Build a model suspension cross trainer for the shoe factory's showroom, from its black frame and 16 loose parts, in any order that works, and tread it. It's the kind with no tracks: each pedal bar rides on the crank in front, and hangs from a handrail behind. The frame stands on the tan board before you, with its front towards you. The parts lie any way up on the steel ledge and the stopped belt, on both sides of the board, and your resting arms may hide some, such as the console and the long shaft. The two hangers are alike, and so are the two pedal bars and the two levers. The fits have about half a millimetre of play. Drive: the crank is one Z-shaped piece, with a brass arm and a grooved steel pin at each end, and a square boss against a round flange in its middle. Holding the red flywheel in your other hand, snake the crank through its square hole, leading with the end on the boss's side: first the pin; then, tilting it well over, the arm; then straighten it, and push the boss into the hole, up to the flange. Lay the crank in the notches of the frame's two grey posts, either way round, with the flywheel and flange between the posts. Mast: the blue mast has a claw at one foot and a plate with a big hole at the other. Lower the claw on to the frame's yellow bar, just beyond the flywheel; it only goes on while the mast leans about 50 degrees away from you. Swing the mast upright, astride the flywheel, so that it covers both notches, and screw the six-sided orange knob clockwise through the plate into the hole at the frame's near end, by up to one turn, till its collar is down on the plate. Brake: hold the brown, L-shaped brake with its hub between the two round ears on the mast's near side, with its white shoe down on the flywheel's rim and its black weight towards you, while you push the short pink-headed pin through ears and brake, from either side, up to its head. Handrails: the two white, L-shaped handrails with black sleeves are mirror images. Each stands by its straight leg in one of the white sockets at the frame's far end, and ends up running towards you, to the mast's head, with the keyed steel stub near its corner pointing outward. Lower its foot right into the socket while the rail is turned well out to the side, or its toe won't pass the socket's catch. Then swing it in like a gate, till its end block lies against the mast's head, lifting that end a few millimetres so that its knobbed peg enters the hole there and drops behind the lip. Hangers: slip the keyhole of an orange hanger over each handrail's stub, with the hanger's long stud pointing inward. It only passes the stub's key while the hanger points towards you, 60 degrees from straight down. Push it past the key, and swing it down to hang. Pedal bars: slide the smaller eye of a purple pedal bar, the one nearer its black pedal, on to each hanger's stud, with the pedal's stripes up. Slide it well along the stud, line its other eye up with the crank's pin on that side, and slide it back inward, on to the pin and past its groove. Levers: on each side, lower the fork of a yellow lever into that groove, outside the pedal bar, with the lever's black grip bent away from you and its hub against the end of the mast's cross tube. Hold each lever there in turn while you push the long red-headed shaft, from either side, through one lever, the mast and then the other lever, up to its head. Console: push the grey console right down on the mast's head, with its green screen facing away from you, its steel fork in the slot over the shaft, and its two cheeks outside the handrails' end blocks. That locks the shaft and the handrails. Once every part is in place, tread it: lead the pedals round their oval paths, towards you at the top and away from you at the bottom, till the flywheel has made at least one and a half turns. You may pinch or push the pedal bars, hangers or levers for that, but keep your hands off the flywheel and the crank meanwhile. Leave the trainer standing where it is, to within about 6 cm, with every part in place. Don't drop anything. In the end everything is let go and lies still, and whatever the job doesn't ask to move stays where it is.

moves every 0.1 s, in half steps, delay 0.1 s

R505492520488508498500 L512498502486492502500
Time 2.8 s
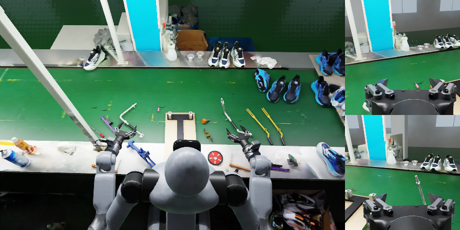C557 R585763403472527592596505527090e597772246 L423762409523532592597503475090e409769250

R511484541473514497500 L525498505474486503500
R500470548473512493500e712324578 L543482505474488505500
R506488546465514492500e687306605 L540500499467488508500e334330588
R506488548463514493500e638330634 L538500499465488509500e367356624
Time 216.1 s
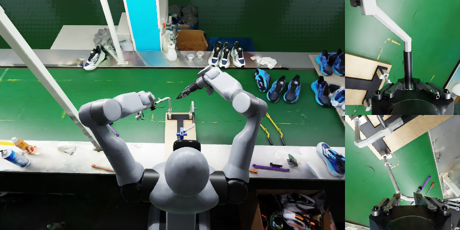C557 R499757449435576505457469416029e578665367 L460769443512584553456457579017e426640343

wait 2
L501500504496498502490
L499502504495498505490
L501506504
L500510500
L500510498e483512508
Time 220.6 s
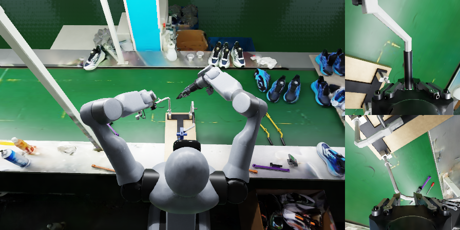C557 R499757449435576505457469416029e578665367 L459770443508585551456457579017e425642345

L502510500
L502510500
L502510500
L502508500
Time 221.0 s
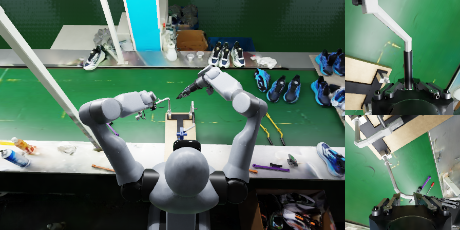C557 R499757449435576505457469416029e578665367 L459772443508585551456457579017e424643345

L502504500
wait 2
L500508500
L500514500
L500518500
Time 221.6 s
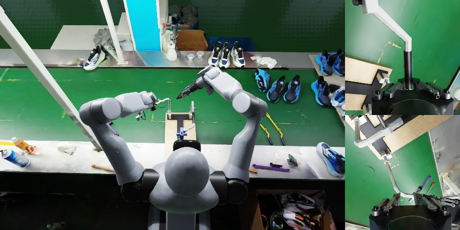C557 R499757449435576505457469416029e578665367 L459773443509585551456457579017e424643346

L500518500
L500516500
L500516500
L500516500
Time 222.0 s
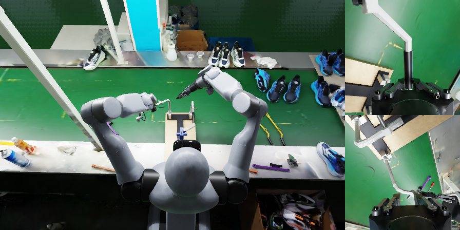C557 R499757449435576505457469416029e578665367 L459776443509585551456457579017e424645348

L500516500
L500510500
L500510500
L500514500
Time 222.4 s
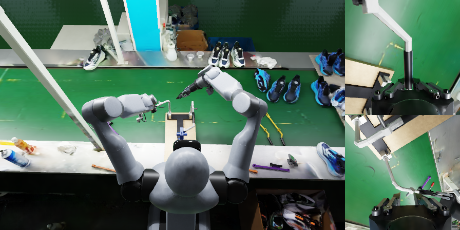C557 R499757449435576505457469416029e578665367 L459779443509585551456457579017e424646350

L500512500
L500504500
hold
hold
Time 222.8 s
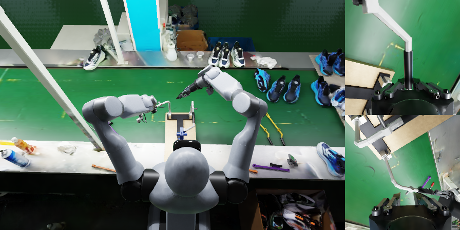C557 R499757449435576505457469416029e578665367 L459780443509585551456457579017e424647351

hold
L505500493500490500490
L510498487500482500490
L517498478500476500490
L521498473500470500490
L527498472500470502490
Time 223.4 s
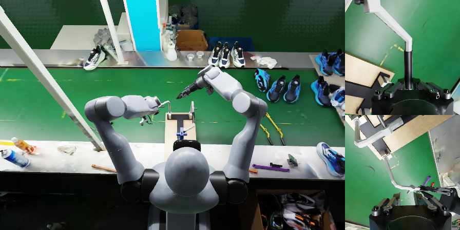C557 R499757449435576505457469416029e578665367 L461780440501586552444458571017e427646351

L527498472500468502490e524504515
L529500474500468500490e523508519
L531502476500468500490
L534500480500468502490
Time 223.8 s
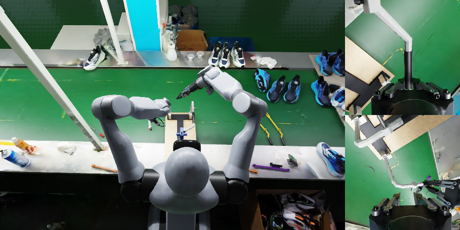C557 R499757449435576505457469416029e578665367 L467780434488585550428457554017e433647354

L534500482500468502490e534516528
L536500483500468500490e520528534
L536500485500466498490
L524500495500482500490
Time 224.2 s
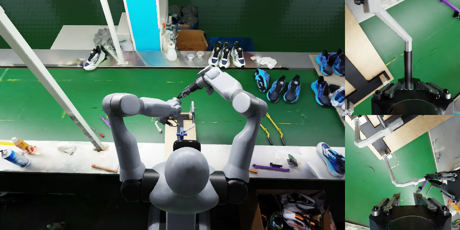C557 R499757449435576505457469416029e578665367 L472780430476585546418457537017e440649359

L522498499500486500490e497530527
L524498495500478500490e490540534
L526498497500480500490
L522498499500484500490
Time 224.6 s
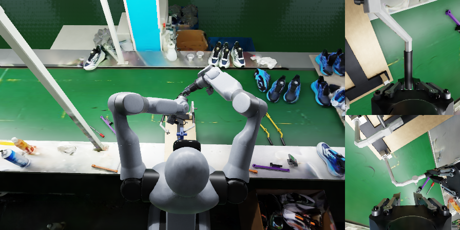C557 R499757449435576505457469416029e578665367 L478780429468585541413457522017e443654364

L518498500500486498490e493532525
L516498500500486500490e483540528
L514500500500490498490
L514500500500490500490
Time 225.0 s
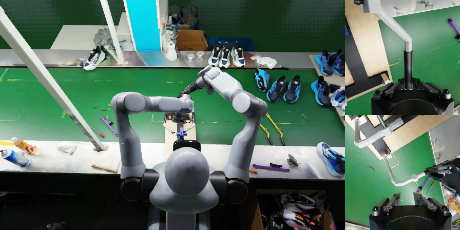C557 R499757449435576505457469416029e578665367 L480780428464585537411457513017e443659368

L516500500502488500490
L512500500502492500490e498520512
L504498503e487518510
hold
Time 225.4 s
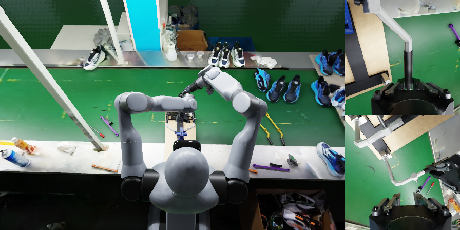C557 R499757449435576505457469416029e578665367 L483780428461585536410456507017e445662370

hold
hold
L502500502500498500490
L504500501500494502490
L504500501500494502490
